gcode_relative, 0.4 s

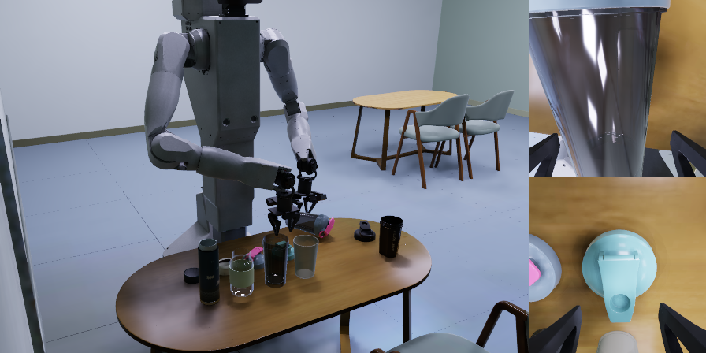R 410 44 103, -1 -1 -100, -1 100 -1, 60. L 257 222 74, 14 -19 -97, 33 -92 22, 88. Base. Head 0 64. Camera 1853 -803 932, -83 44 -34, 47 88 0

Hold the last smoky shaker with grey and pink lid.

T1 G91 G1 X0.0 Y0.0 Z0.0 A0.0 B0.0 C0.0 S61.8
T2 G91 G1 X-1.9 Y-2.4 Z-33.0 A0.2 B0.8 C-0.2 S89.7
